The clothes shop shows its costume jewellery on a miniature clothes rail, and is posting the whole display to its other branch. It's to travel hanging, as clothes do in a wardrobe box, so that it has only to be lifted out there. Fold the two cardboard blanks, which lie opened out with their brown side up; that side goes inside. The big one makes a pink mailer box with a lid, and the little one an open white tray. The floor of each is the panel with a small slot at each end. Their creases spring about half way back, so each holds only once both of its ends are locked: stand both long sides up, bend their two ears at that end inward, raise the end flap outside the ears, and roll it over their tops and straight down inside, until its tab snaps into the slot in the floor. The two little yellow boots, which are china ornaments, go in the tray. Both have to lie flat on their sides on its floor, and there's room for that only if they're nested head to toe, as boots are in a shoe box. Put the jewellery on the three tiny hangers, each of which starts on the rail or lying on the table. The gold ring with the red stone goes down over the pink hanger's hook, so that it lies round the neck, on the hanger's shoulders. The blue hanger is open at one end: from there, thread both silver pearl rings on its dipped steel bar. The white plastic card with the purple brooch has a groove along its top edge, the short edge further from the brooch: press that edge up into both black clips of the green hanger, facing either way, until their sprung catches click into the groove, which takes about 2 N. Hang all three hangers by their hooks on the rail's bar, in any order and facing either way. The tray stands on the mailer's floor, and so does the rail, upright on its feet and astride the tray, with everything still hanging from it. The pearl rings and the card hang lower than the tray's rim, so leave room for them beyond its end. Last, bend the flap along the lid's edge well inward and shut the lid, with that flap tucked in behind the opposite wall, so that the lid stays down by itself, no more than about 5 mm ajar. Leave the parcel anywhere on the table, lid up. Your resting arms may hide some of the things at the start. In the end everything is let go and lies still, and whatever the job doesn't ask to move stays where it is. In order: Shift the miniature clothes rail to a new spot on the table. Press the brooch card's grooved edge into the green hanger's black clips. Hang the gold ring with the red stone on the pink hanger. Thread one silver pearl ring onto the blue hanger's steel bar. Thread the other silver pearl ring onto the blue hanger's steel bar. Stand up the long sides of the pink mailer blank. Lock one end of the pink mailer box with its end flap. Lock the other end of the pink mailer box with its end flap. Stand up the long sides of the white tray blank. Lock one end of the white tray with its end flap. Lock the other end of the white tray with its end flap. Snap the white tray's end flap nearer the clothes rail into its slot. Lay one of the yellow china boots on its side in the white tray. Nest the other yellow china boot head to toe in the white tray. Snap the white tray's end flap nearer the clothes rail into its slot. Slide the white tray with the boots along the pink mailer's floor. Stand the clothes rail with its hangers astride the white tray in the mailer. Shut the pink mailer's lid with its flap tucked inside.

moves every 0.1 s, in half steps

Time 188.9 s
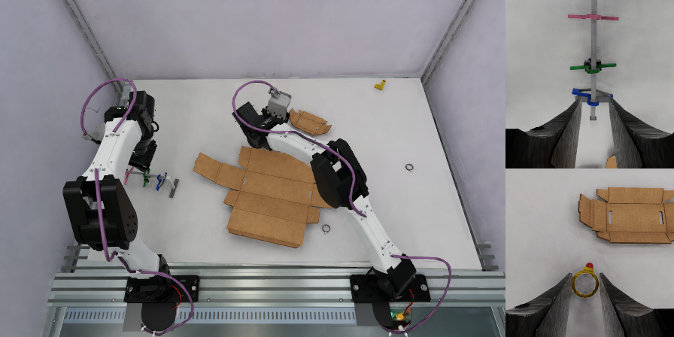C560 R517728421543546577587499451026 L412707371455589512519497598027

L464518490517574452500
L470542496519588448500
L481548512531598467495
L486546520548604486495
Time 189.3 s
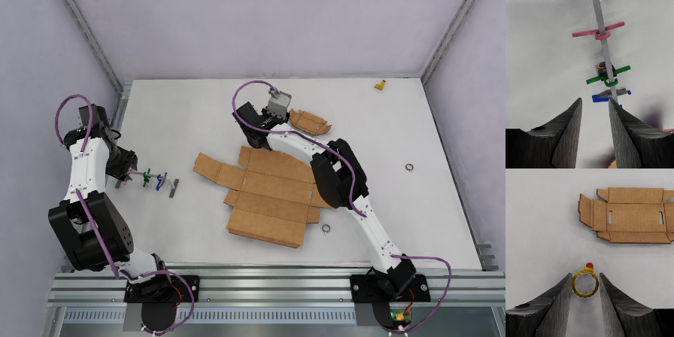C560 R517728421543546577587499451026 L404712366481594527544484589025

L488534521563604500494
L480516530576602509500
L471506538579598519500
L470510536580596526500
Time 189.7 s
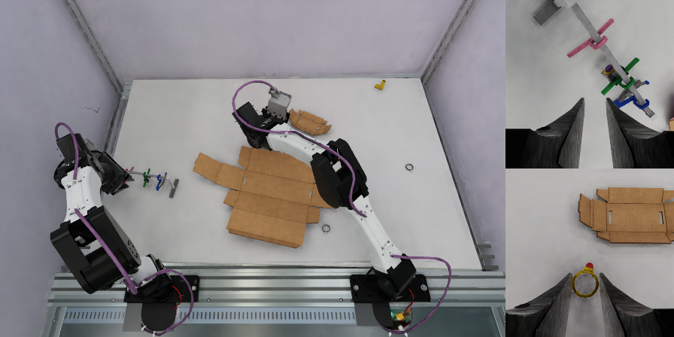C560 R517728421543546577587499451026 L401716364496586551569465563021

L475510532578590541500
L475504527582584555500
L476498525584578563500
L471488525587574569500
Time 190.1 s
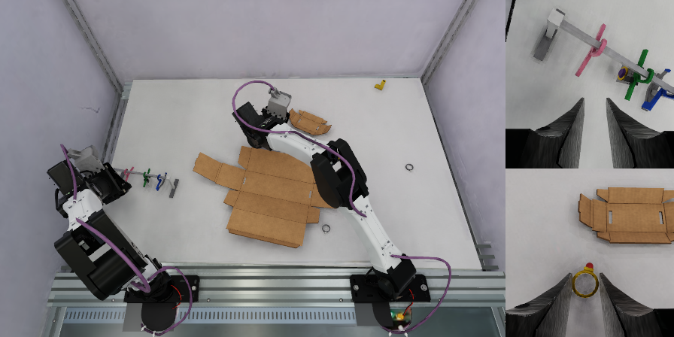C560 R517728421543546577587499451026 L397722363506565576591466522021

L467486525588572572500
L472488521587570574500
L483484520568556558500
L498482520547542542500
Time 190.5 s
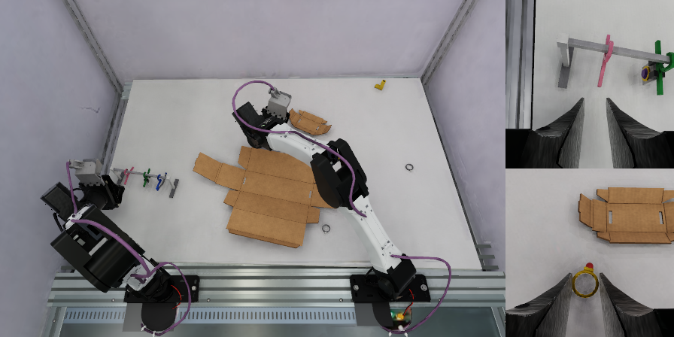C560 R517728421543546577587499452026 L392723364512543590599488493021

L506474517533530526500
L509480512524522519500
L511490504517516510500
L511496502512514507500
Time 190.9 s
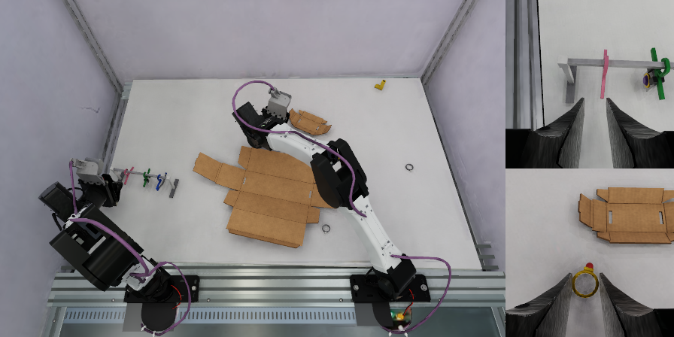C560 R517728421543546577587499452026 L392720366515536592599498484021

L510502499510510503500
L508504498506508501500
L505504499
hold
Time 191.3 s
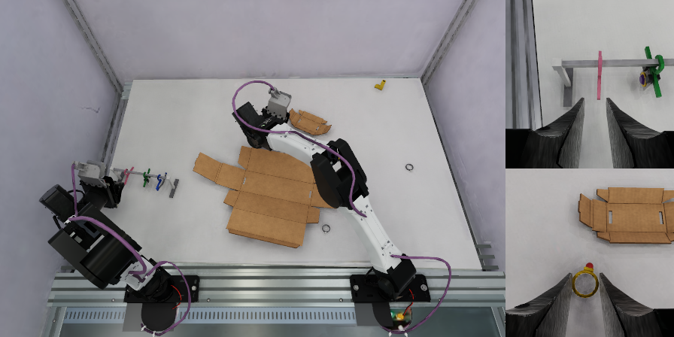C560 R517728421543546577587499452026 L393720366519533593598500480021

hold
hold
hold
hold
L504512509498500496500
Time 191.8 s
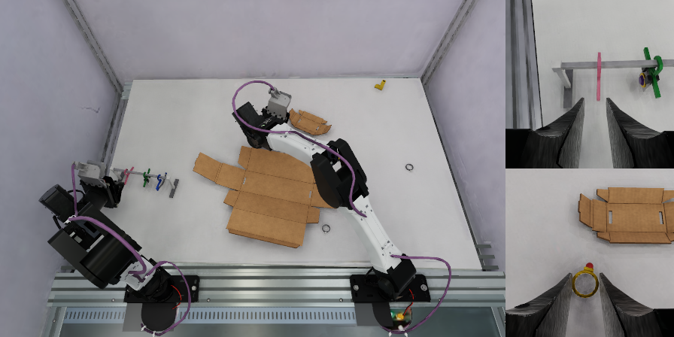C560 R517728421543546577587499451026 L393720366519532593598500480021

L507520520497502498500
L507518520
L507516523498504499500
L506510525
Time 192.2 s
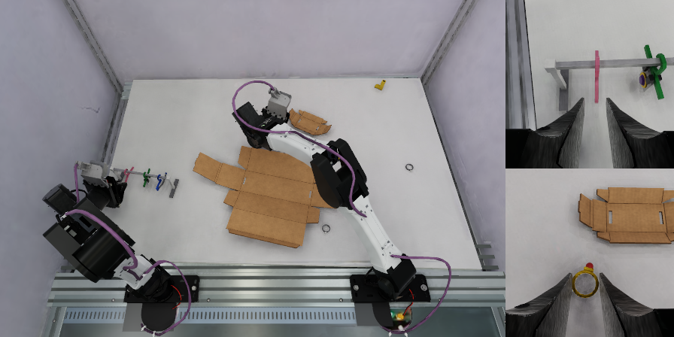C560 R517728421543546577587499452026 L394724367522532592597499477021

L504510525501502503500
L504508525
L500508521
L499510518
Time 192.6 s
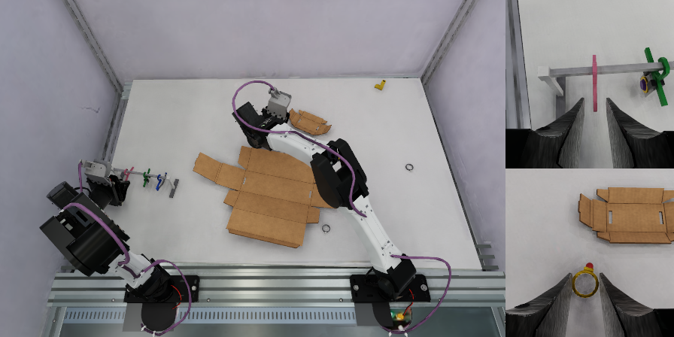C560 R517728421543546577587499452026 L394725370524532592597500475021

L498514515
L499516513
L501514510
L502508508
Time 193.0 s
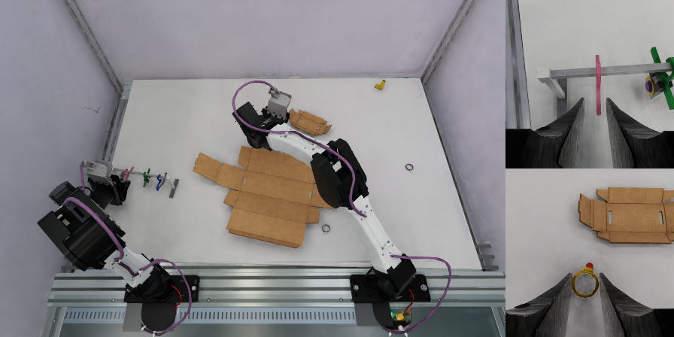C560 R517728421543546577587499452026 L394727371523531592597500475021

L501504505
L501504505
L502504504
L502504504
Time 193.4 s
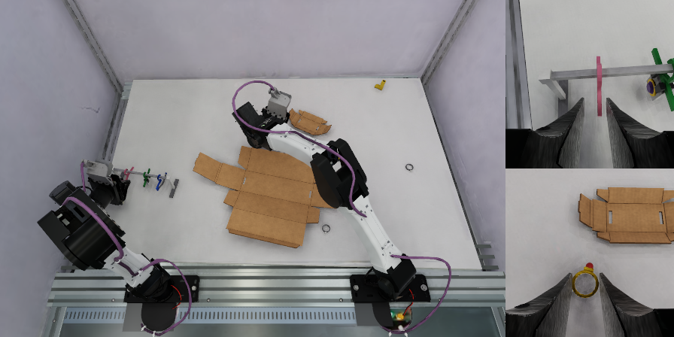C560 R517728421543546577587499452026 L394727371523531592597501476021

L503504502
L502504501
hold
hold
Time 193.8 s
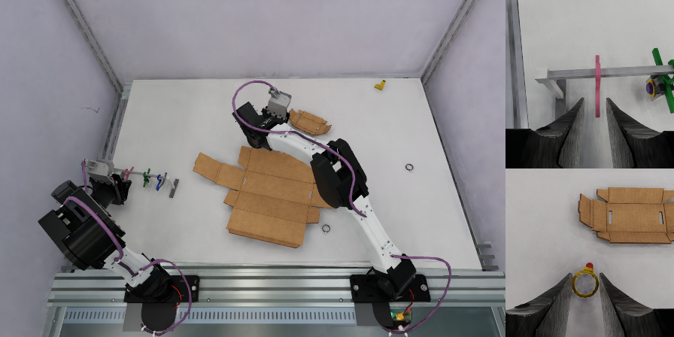C560 R517728421543546577587499452026 L394728372522533592597500477021

hold
hold
hold
L502498501500502500479
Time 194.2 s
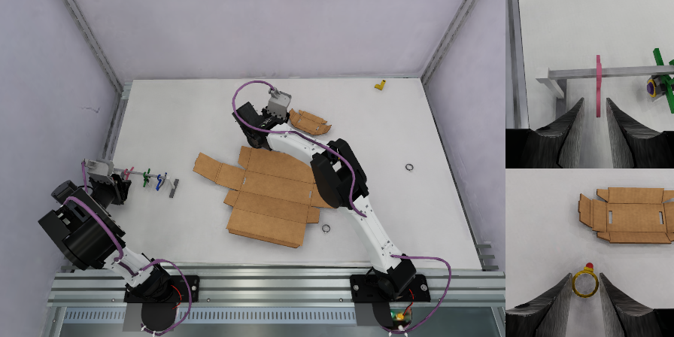C560 R517728421543546577587499452026 L394728372522533592597500477017

L502498501500502500479
L502498501500502500487
hold
hold
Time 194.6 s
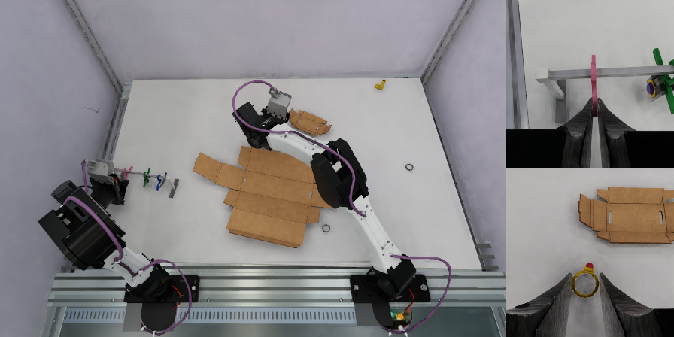C560 R517728421543546577587499452026 L394728372522533592597500477003

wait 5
L500494500
L498490499
L498488496
L498484496
L497484498
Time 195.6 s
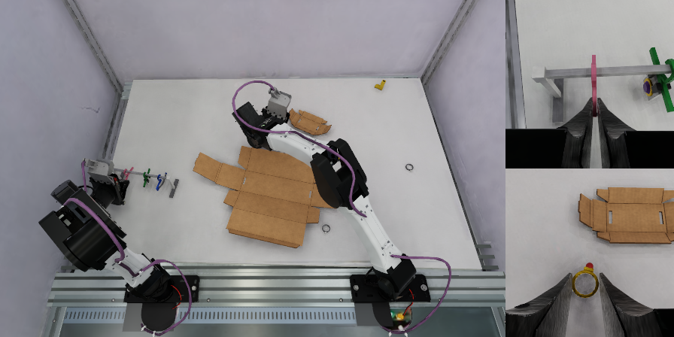C560 R517728421543546577587499452026 L395728371523534591597498477003

L496484500
L494484503
L494484503505500503497
L493484505505502503497
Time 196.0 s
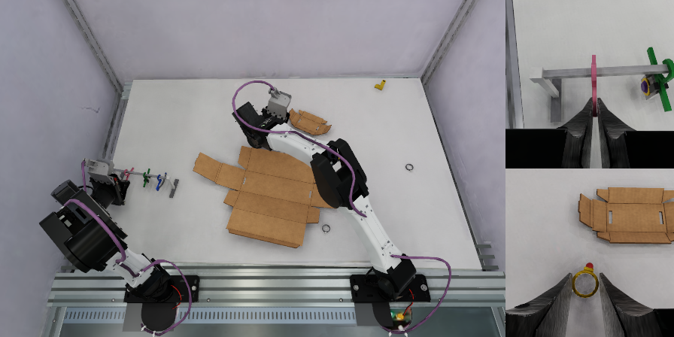C560 R517728421543546577587499452026 L395728371523535591597497477003

L493484505505502503497
L493486505505500503497
L494488503505500503497
L495492501
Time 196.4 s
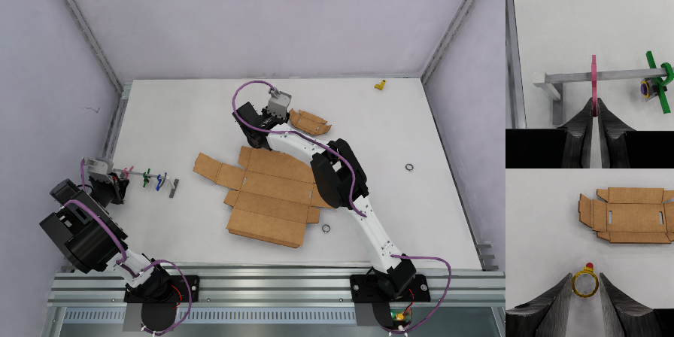C560 R517728421543546577587499452026 L395726371524534591597498475003

L495494501
L495496501
L495498501
L495498501
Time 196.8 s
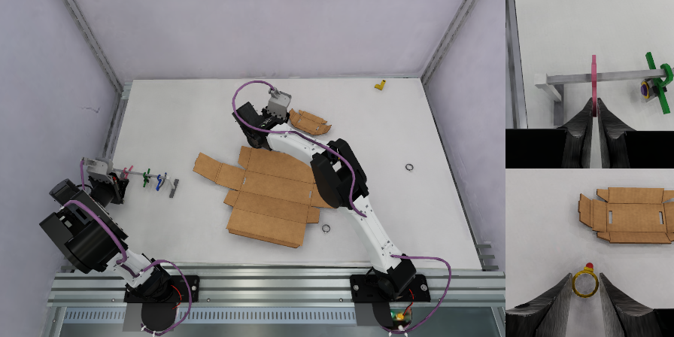C560 R517728421543546577587499452026 L395726371524533591597498475003

hold
hold
hold
hold
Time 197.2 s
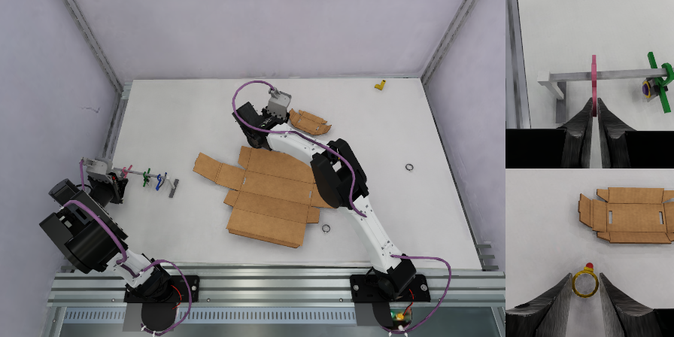C560 R517728421543546577587499452026 L395726371523532592597500476004

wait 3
L500502496
L500500493
L499500486
L499500481
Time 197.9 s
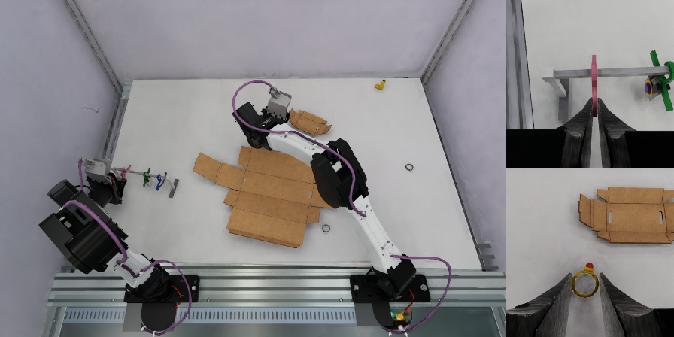C560 R517728421543546577587499452026 L393725371522532592597500477004

L502500480
L507506476
L510510476495504497497
L512510475495504497497
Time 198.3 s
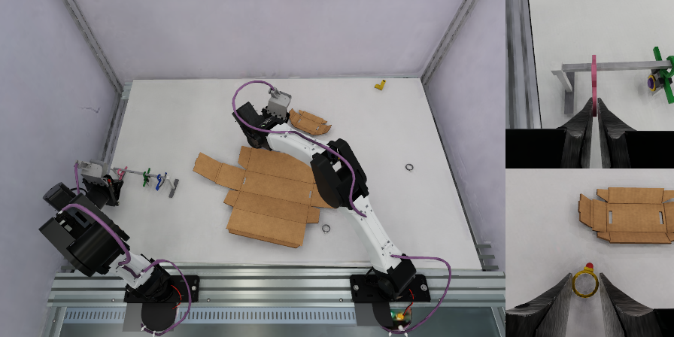C560 R517728421543546577587499452026 L392724369521531593597501478004

L514510480495504497497
L515510486496504495497
L516512488496504495497
L516512488496504495497
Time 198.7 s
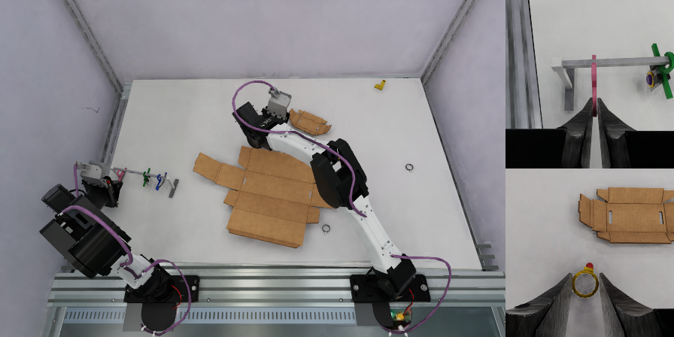C560 R517728421543546577587499452026 L392724368521531593597501477004

L515512490496504495497
L515512490496504495497
L512512491
L510510492
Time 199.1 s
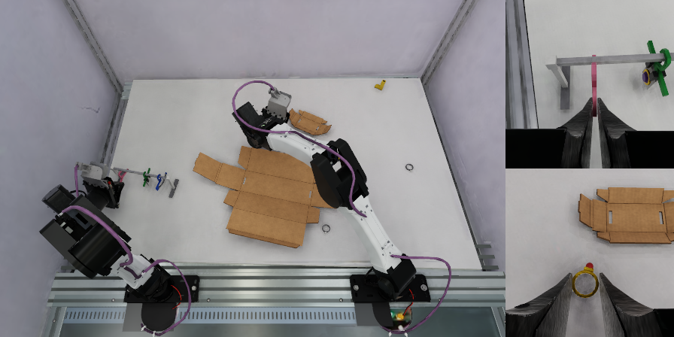C560 R517728421543546577587499452026 L393724367523532592597500476004

L507508495
L505506496
L504504498
hold
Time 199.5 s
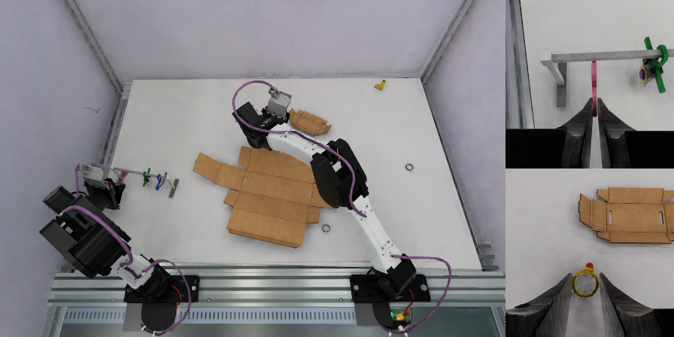C560 R517728421543546577587499452026 L394725367524533592597499475004

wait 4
L497498494
L496498486
L496498484
L498500480
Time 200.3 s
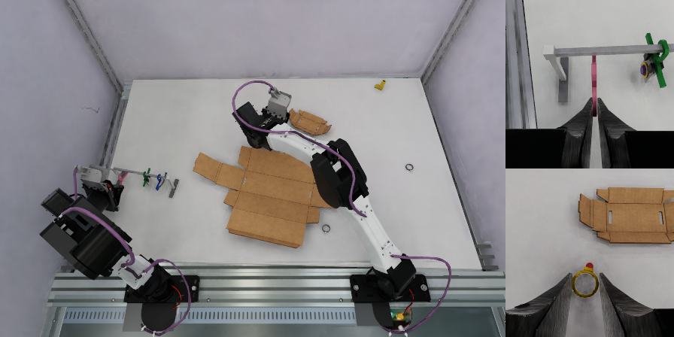C560 R517728421543546577587499452026 L393725365523532592597499476004

L499502481
L500502479
L503502483
L504502489
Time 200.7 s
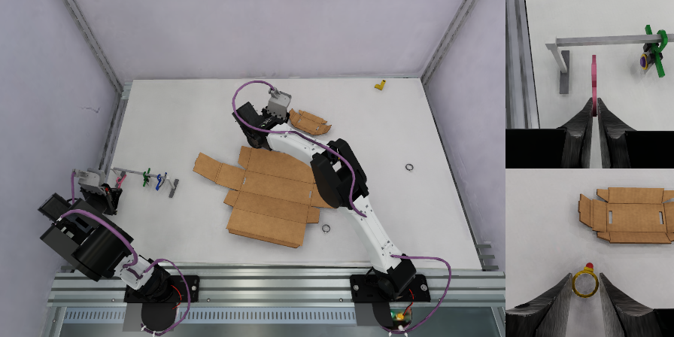C560 R517728421543546577587499452026 L392725362522532592597499476004

L505500496
L504502498
hold
hold
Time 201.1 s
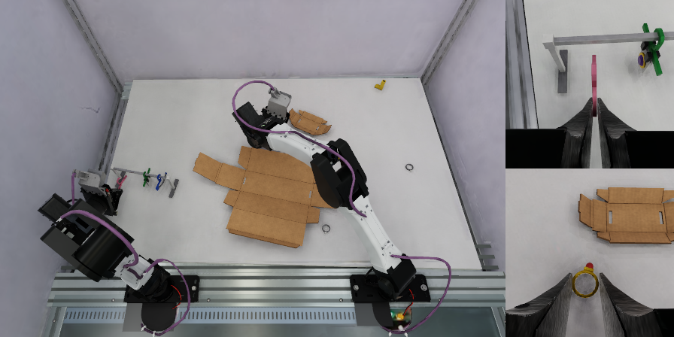C560 R517728421543546577587499452026 L392725362523532592597499476004

hold
hold
hold
hold
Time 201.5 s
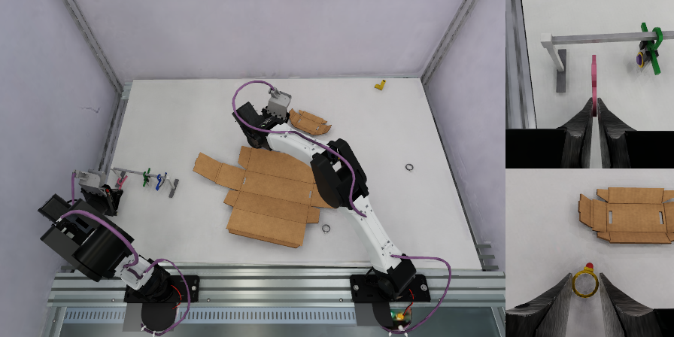C560 R517728421543546577587499452026 L393725362524532592597499475004

L499474495
L497448489
L496450491
L491456499
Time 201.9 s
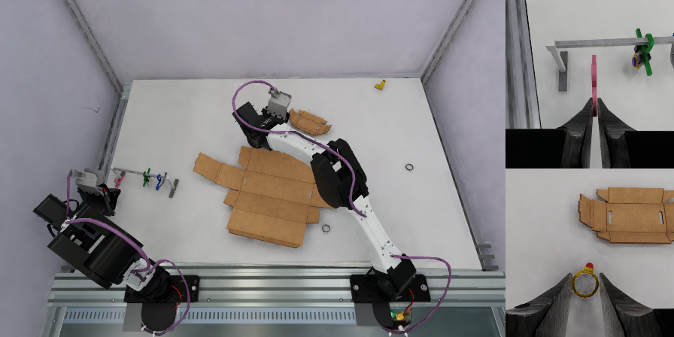C560 R517728421543546577587499452026 L393721360523533592597499476004

L496482502
hold
L495494504
L493492505
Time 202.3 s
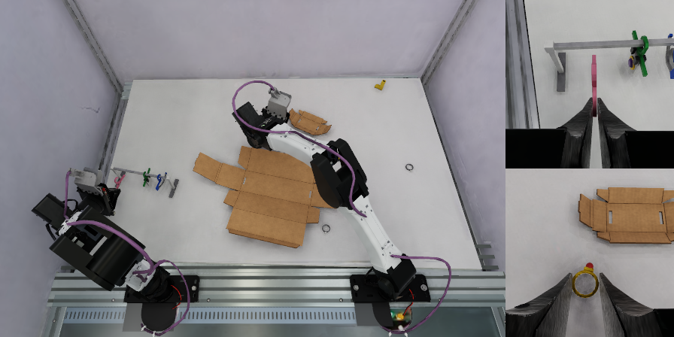C560 R517728421543546577587499452026 L393720360524533591597498476004

L492492507
L493494505
L496498502
hold
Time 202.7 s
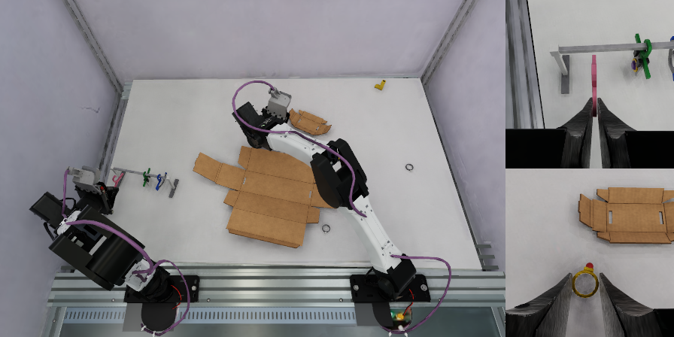C560 R517728421543546577587499452026 L392719360523532592597499476004

hold
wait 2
R504488486481480496490
R504478473462460489490
R506466457445442487490
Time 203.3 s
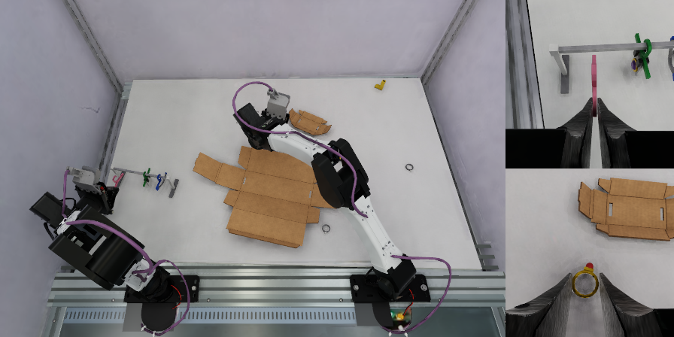C560 R517729418538553576591492460026 L392719360524532592597499476004

R507446456438432487490
R512440451434428487490
R513452445430426485490
R509460441435416488490
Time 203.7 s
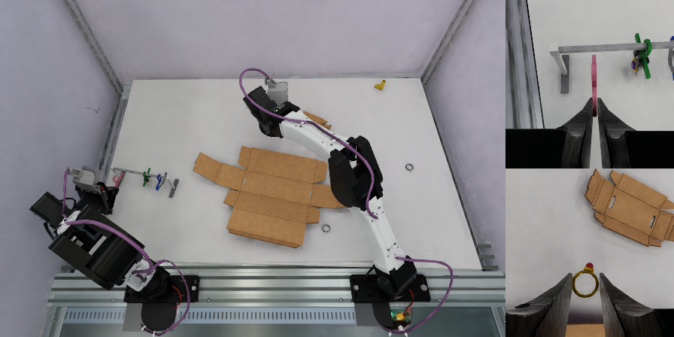C560 R518722414522569569597482487026 L392719360524532592597499476004

R506460434440410495490
R508458426446404501490
R507450428451402508490
R506450427455400513490
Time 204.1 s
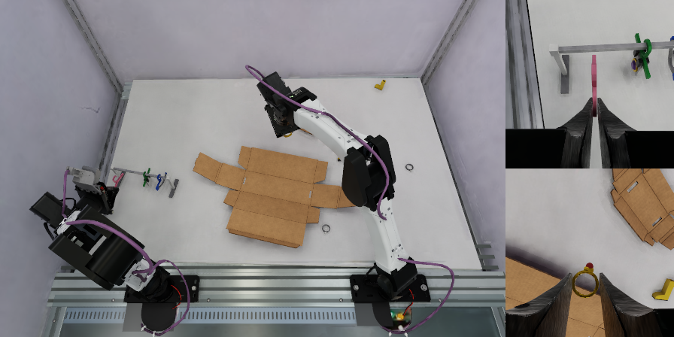C560 R519716407499585553594482529026 L392719360524532592597499476004

R504456426457400514490
R500456424468398523490
R496446424478398534490
R496432424485398545490
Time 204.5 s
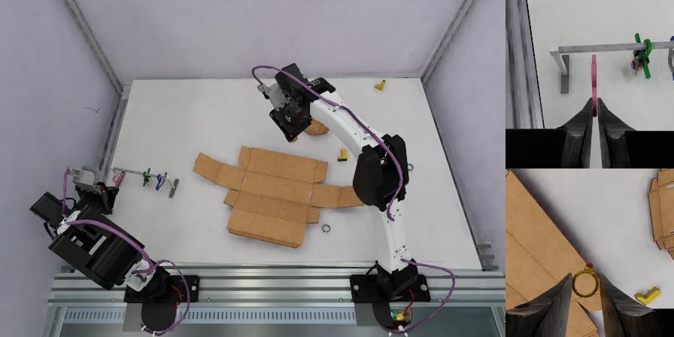C560 R522711397472592529570499571026 L392719360524532592597499476004

R496426424490400550490
R492430426499402557490
R491442421504406560490
R491446416512410567490
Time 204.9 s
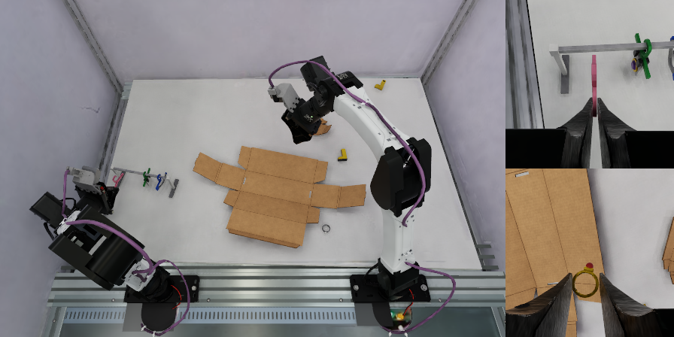C560 R524703389445583511536511593026 L392719360524532592597499476004

R488434421519416574490
R486424425526420582490
R486418429530422587490
R480434442522442569490
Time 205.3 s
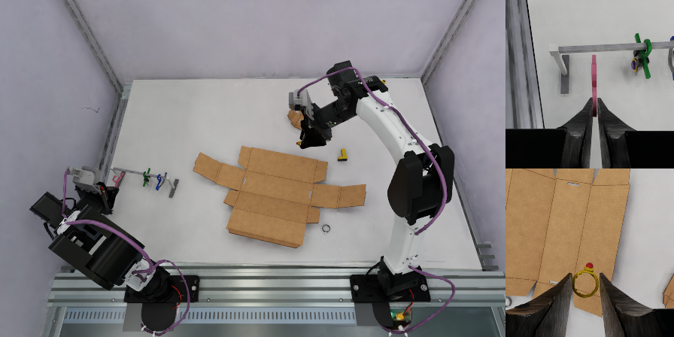C560 R526696381422563496500506600026 L392719360524532592597499475004

R479452457513460549490
R476466465504476533490
R479472472499484525490
R485476475495490520490
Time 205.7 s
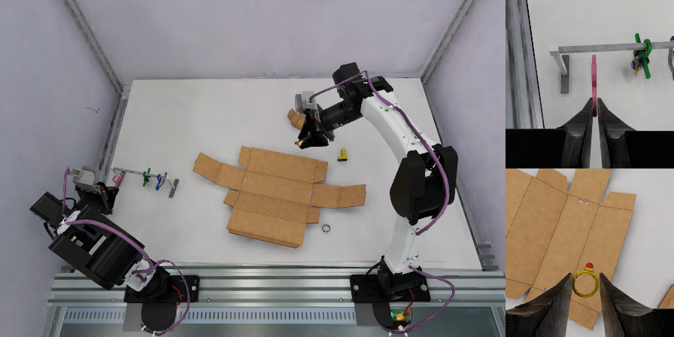C560 R525694379417554491489499599026 L392719360524532592597499475004

R486478476494492518490
R487482479494494515490
R491484483495496513490
R493486489495498509490
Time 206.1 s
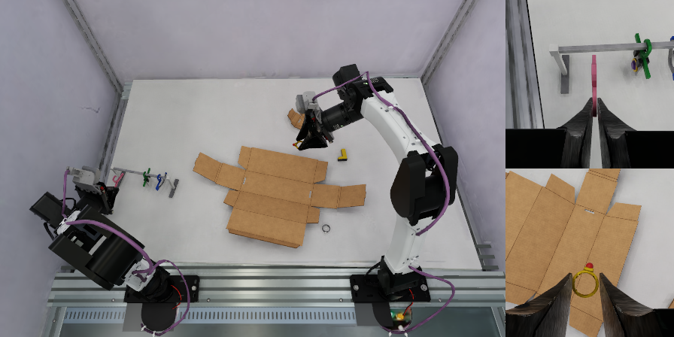C560 R523692377414549488486500599026 L392719360524532592597499475004

R497490494497500505490
R500496500
hold
hold
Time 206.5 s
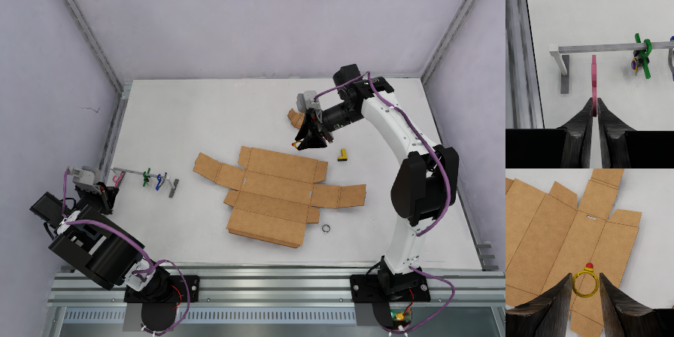C560 R523691376413547487485500599026 L392719360524532592597499475004

R502502504
R503502502
R503502502
R502502501
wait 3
L533460515500510500497
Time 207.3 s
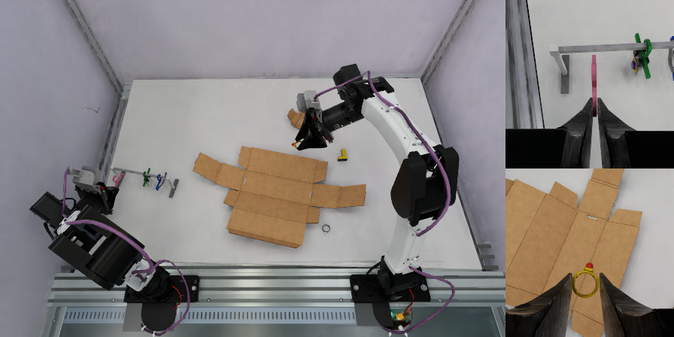C560 R523691376413547487486501599026 L392719360524532592597499475004

L566418529499522502497
L600384542499532502497
L622372546498536499497
L638408537491538492497
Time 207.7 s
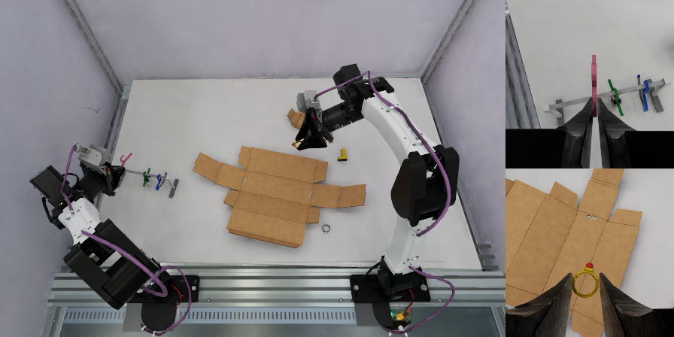C560 R523690376413547487486501599026 L405699368538528588590509458004

L649446531482538487497
R502504501 L658478530479540488497
R502504501 L661490529482540492497
L660498527484540495497
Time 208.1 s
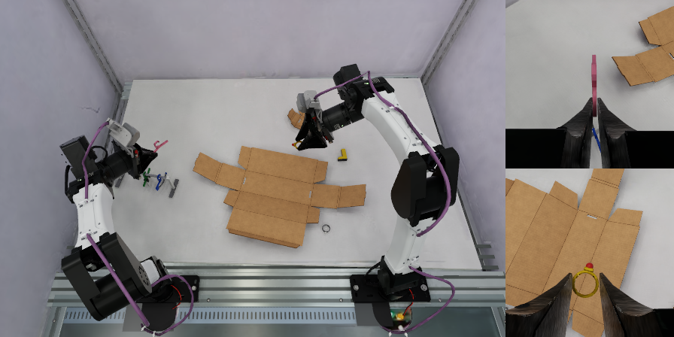C560 R523691376413547487486501599026 L428693373560529575577504437004

L658500527487538499497
L657504529491538499497
L655502528496536502497
L654508525499534502497
